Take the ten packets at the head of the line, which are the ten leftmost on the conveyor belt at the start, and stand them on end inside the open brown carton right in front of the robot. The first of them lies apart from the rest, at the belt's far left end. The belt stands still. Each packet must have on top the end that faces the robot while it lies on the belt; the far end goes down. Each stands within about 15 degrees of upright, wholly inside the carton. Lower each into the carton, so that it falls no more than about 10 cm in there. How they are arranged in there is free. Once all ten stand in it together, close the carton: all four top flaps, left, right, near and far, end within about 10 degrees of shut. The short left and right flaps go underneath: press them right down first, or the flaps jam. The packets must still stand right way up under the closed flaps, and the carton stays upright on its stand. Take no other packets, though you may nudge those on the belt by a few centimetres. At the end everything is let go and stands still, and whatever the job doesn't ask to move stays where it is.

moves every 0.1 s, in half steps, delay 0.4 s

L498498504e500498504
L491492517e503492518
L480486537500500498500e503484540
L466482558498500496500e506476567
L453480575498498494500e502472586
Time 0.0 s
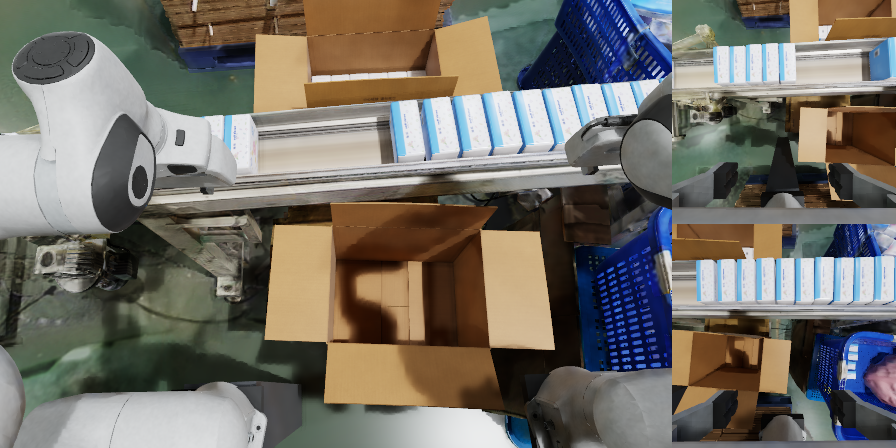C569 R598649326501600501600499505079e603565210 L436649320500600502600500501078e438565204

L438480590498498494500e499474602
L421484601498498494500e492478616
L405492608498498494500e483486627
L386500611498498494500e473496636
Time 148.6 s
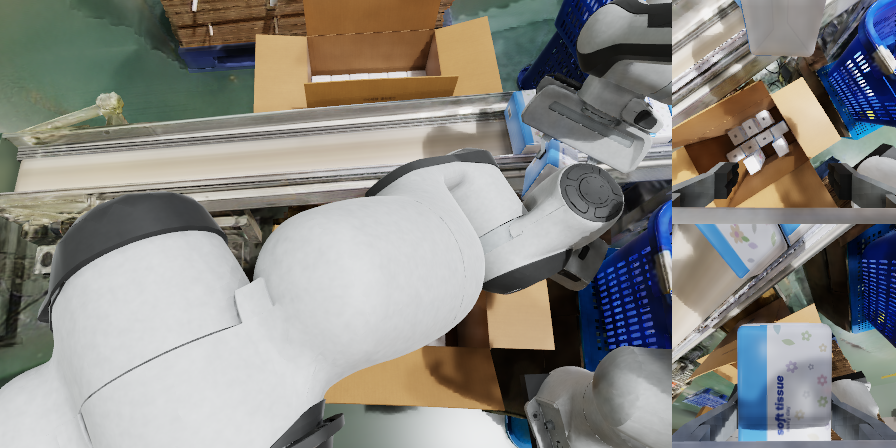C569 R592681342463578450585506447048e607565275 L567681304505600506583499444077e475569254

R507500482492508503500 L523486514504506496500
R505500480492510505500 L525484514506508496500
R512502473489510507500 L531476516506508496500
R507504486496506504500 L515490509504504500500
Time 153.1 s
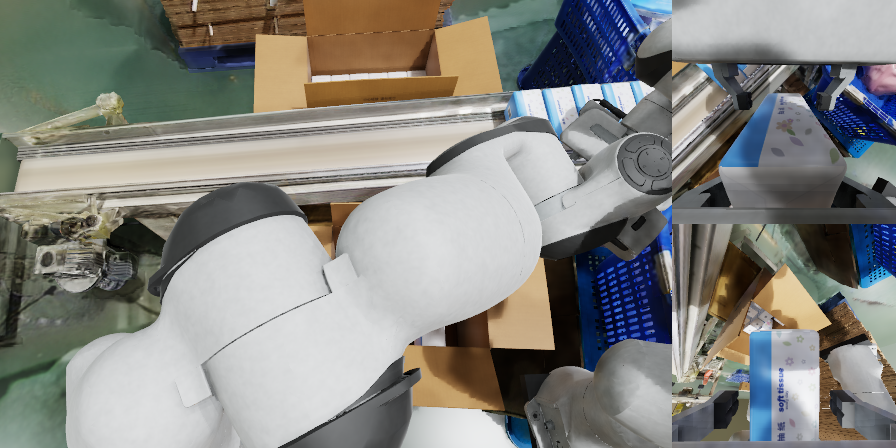C569 R603680330443562446569500428071e613565274 L591678319517597517571500429048e487579260

R509554479505530492500 L450524475486484505500
R511552481505530492500 L450522475488484505500
R511552481505530492500 L452520473485484507500
R511554483505528492500 L452522473485484507500
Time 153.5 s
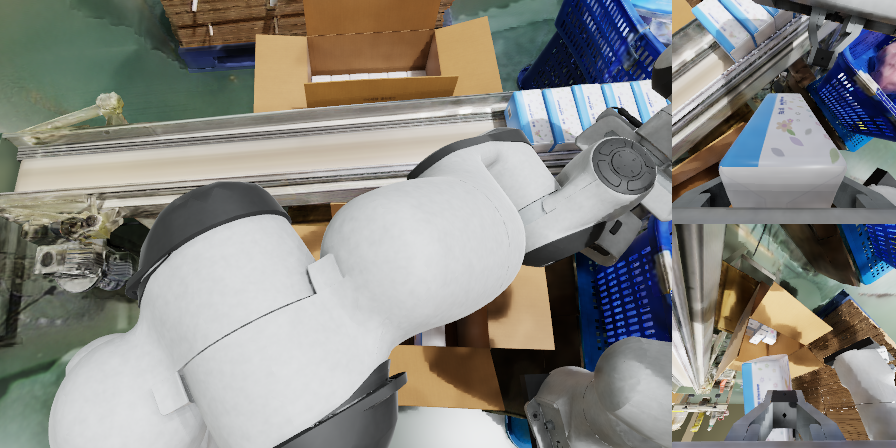C569 R609688329438564455557498418000e616566275 L581683314511599509578497438048e484577259

R509556483505528492500 L452522475486484505500
R509556481502530494500 L450522475486482505500
R511556481505530492500 L450522473486484505500
R513556481505528492500 L452520475486484505500
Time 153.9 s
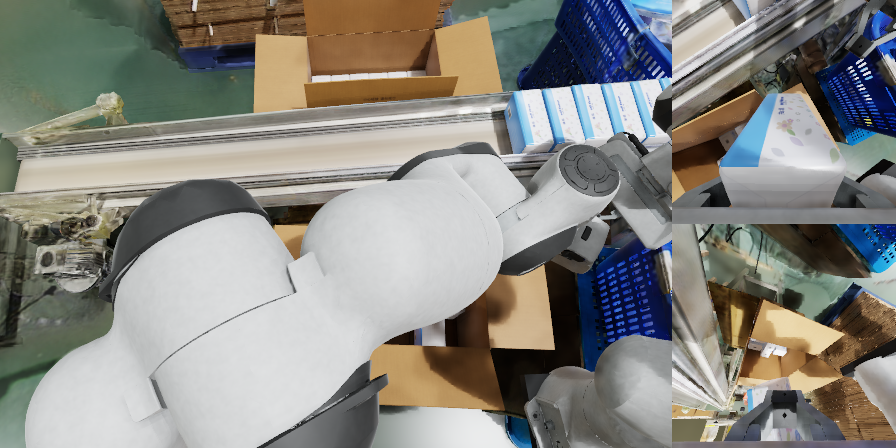C569 R611699325434569471538497408000e617566275 L571688309506600500585495448048e481574259

R511556483505528492500 L452520475486484505500
R511554483504530494500 L450522475485484507500
R513556483505530492500 L452522473485484507500
R505532488502516494500 L454522473488484505500
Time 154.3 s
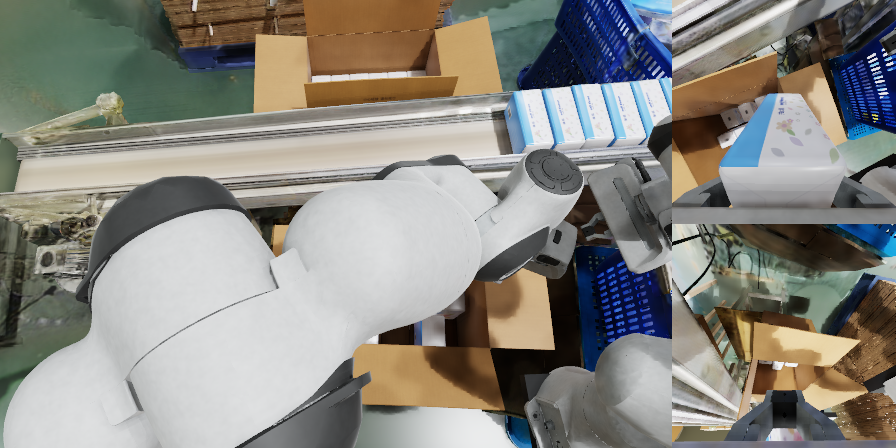C569 R614710321434573487517498402000e620568278 L560693304502600490591494460048e478572259

R498510498 L452520475488484505500
R495494508 L452520475486484505500
R500496502 L452522475486484505500
L473512484492490503500
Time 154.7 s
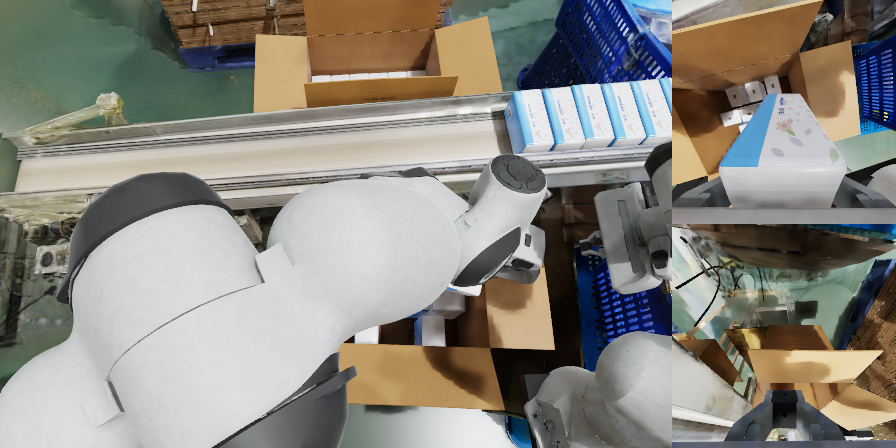C569 R617722316437577502497500400000e624572283 L549699298499598479596495473048e476571259

L477510484494492504506
L477508484492490503500
L467514482490490503500
L481506491496496502500
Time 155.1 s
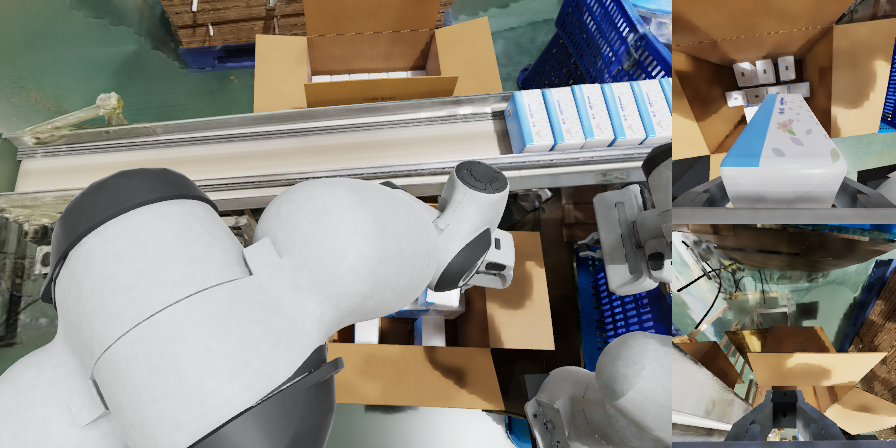C569 R617722317437577502497500400000e625572283 L539703294498596470599497484049e474570260

L489502491496496502500
L489504489496494502500
L483508491496494502500
L486506493496496502500
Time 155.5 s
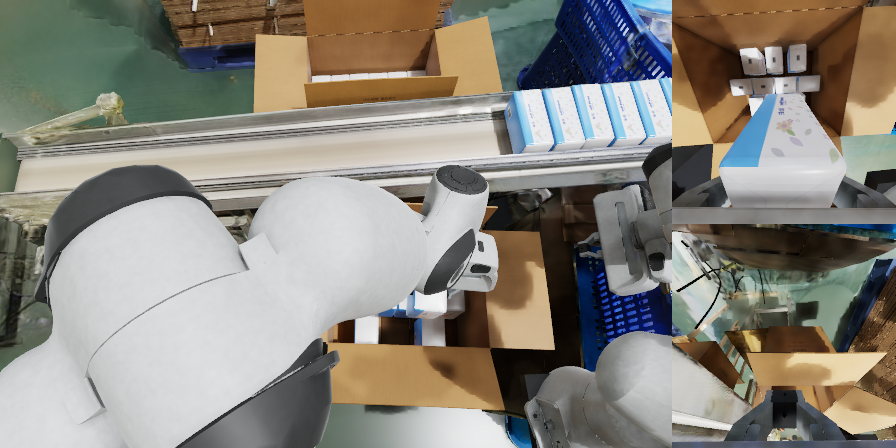C569 R617722317437577502497500400000e625572283 L535705292498594466599499490049e473570260

L488504493
L488504493496496502500
L486504493
L492502493498498500500
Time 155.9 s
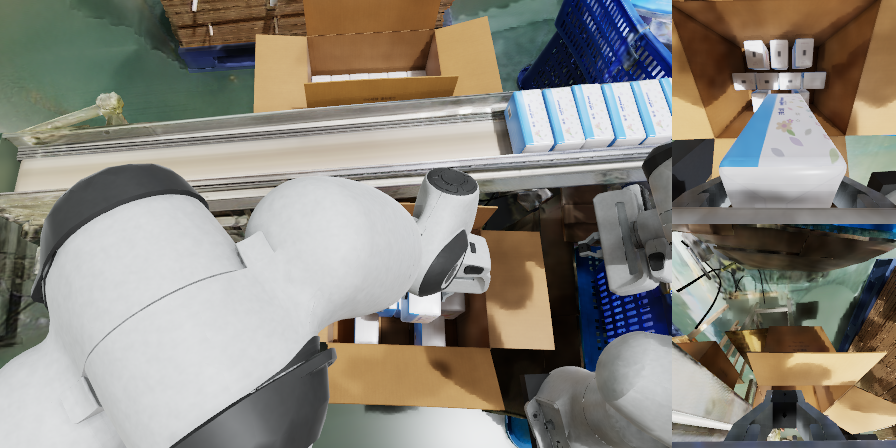C569 R617722317437577502497500400000e625572283 L533707290498593463600500494049e473570260

L496500496
hold
hold
hold
